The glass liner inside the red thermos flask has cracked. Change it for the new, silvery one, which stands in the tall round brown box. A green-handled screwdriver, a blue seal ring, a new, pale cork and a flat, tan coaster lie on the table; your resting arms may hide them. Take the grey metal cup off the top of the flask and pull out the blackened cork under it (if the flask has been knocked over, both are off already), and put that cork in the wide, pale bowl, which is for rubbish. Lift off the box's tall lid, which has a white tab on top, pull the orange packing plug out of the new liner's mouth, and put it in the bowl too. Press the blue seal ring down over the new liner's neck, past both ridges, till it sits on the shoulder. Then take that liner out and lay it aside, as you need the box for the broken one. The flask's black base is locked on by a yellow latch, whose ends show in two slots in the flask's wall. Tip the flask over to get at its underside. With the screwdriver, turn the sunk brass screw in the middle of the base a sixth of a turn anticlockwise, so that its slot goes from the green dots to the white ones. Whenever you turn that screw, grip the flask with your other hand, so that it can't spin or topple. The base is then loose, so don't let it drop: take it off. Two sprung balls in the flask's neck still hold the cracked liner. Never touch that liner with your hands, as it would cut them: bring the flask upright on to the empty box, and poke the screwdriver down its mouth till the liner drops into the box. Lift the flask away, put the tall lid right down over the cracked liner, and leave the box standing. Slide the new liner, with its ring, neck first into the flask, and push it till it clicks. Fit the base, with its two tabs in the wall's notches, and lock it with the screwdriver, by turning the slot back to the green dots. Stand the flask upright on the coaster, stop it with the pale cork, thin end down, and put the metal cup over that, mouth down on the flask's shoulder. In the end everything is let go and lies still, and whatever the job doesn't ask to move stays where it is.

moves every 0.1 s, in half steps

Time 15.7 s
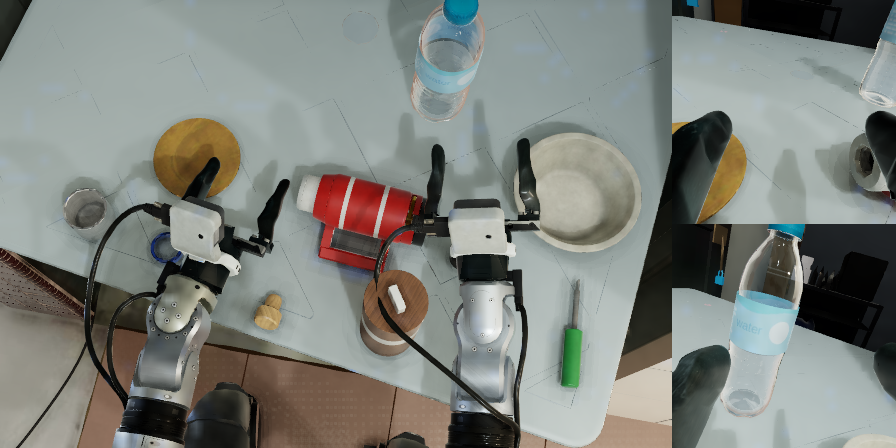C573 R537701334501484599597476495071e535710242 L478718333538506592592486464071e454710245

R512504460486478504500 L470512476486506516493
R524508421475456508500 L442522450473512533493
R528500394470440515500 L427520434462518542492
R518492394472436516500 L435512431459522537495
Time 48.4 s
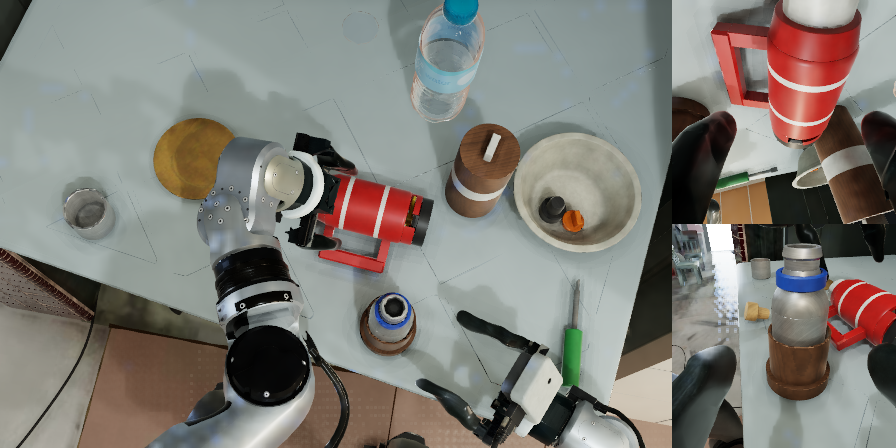C573 R527716285417507555556502583065e551706216 L503716321545589512523476594067e488672272

L496490511507504507500
L498486512509504507500
L498484512509504505500
L500486510509504505500
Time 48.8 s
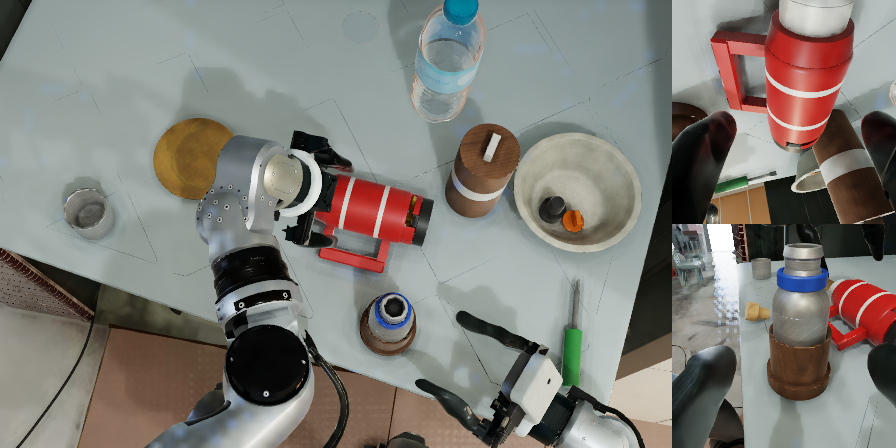C573 R527716285417507555556502583065e552705216 L502716322543589514523475594067e488672272

L501492506505504503500
L500496502
hold
hold
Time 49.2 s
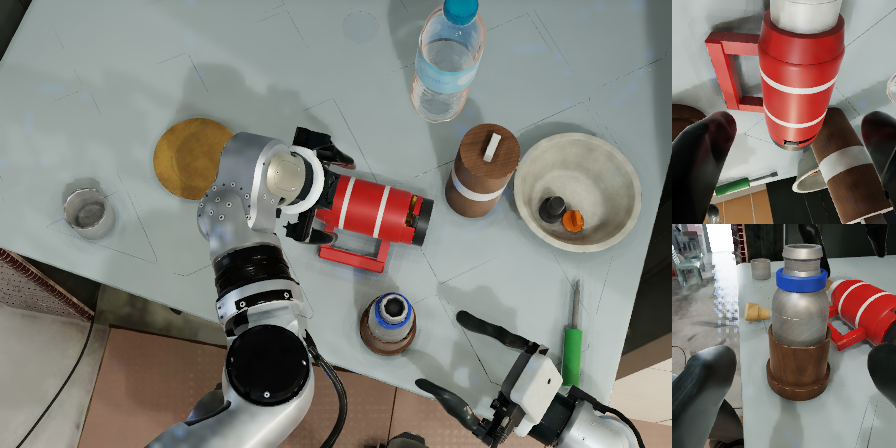C573 R527716285417507556556502583065e552705217 L503715322542590514525473593067e488671272

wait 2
R473504520
R444506543
R435508548
R441508537
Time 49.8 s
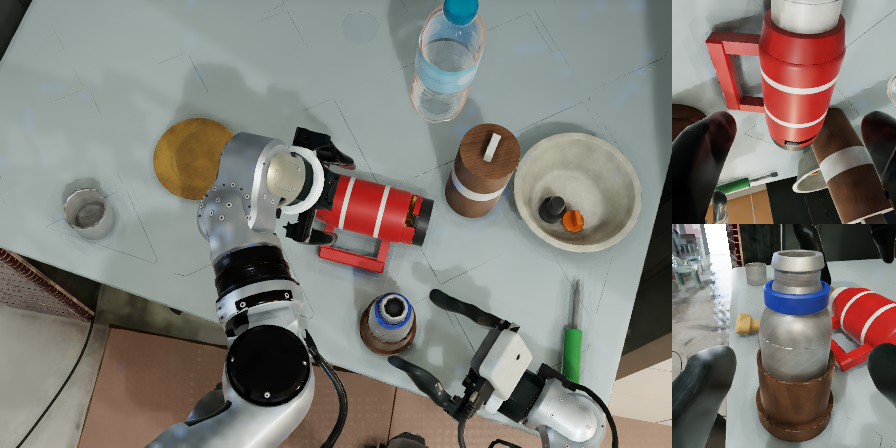C573 R519716291418506556556502583065e549707221 L503715322542590514525473593067e488671272

R459508524
R470504517
R483500509
R490500503
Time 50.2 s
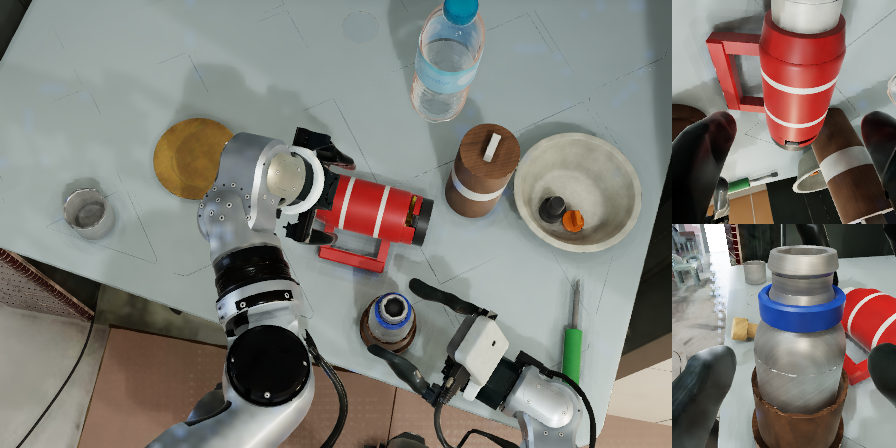C573 R515717293417507556556503583065e548708223 L503715322542590514525474593067e488671272

R494498503
R494498503
R494498503
R494498503
R496498501
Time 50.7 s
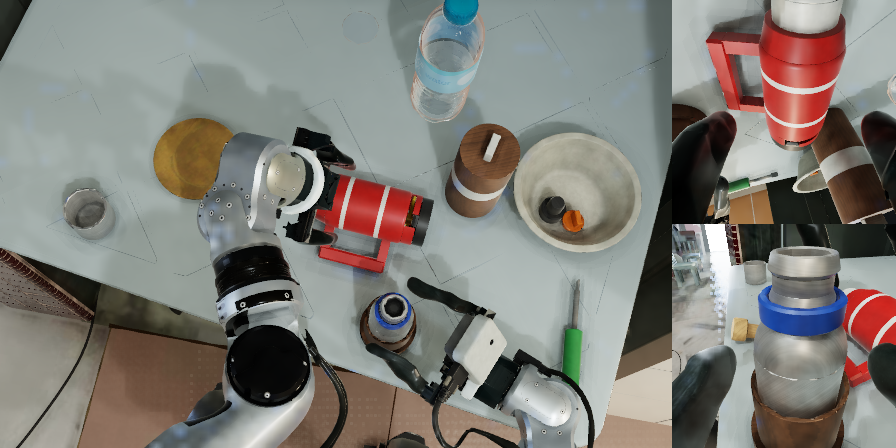C573 R515717294417507556556502583065e548708223 L503715322542590514525474593067e488671272

hold
hold
hold
R498498500502500500466
R500498500502500500466
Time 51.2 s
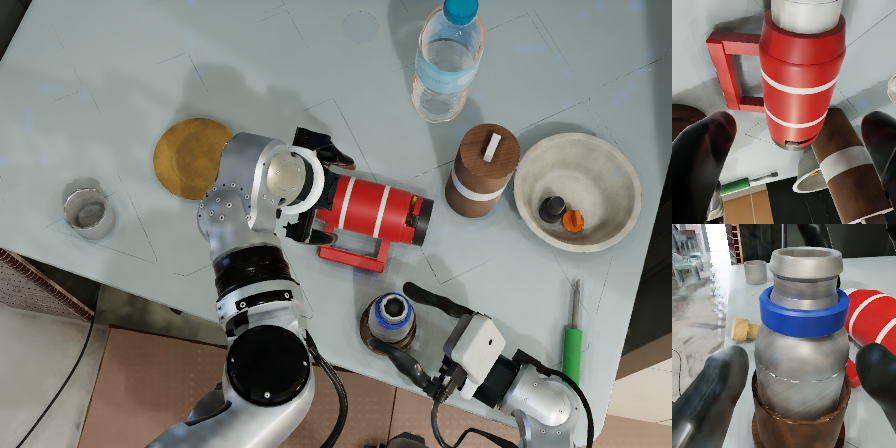C573 R514717294417507556556502583048e548709223 L503715322542590514525474593067e488671272

R500498500500500500479
R500500500500500500488
R500500500500500500488
R502500500500500500488
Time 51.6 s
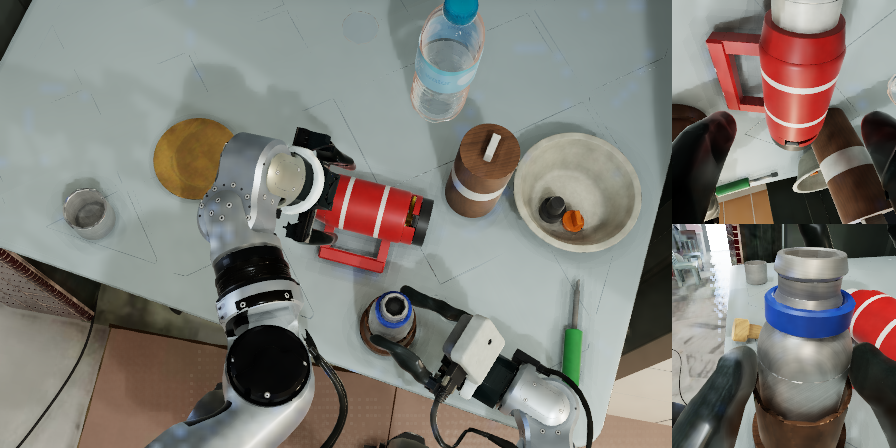C573 R514717294417508556556502583044e548708223 L503715322542590514525474593067e488671272

R502470500
R502440500
R500416500
R500412500
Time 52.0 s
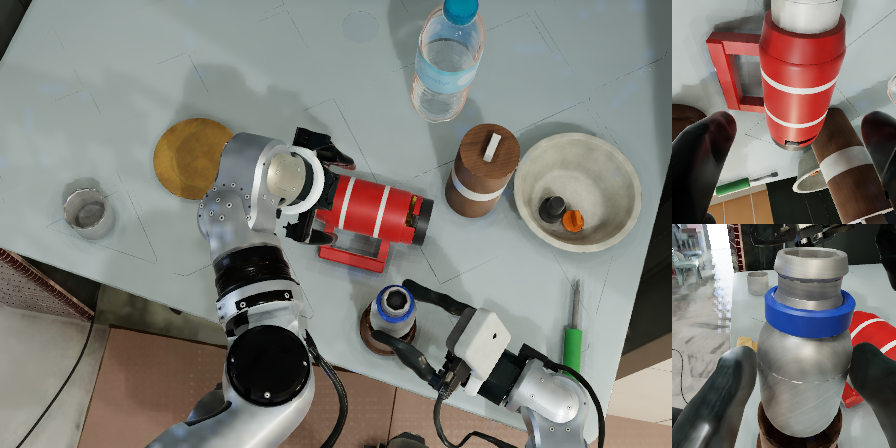C573 R514708294417509555555501583044e551706224 L503715322542590514525474593067e488671272

R509428509492502489490
R520444513482502476490
R534480521470502462490
R542506522461504455490
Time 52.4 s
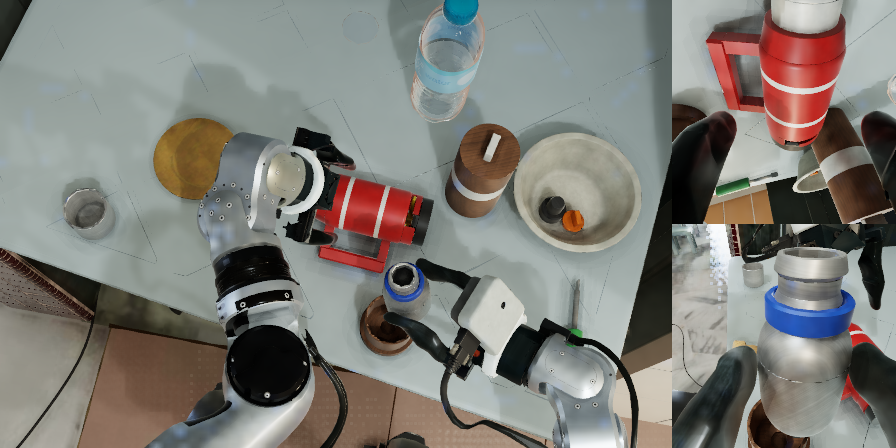C573 R518699296420529553555499584044e559698231 L503715322542590514525474593067e488671272

R548526525456506450490
R548536525452506449490
R550544525451506447490
R554552524453508444490
